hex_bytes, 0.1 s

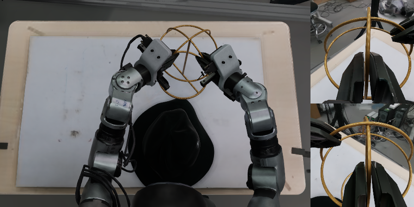R 112 771 319, -59 39 71, 78 3 63, 6. L 47 767 325, 69 39 61, 65 2 -76, 6. Camera 1074, 0 97 25, 100 0 0

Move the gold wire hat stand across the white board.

7EB8088027FA7F2807FFF81F8057FB80881180EB5B
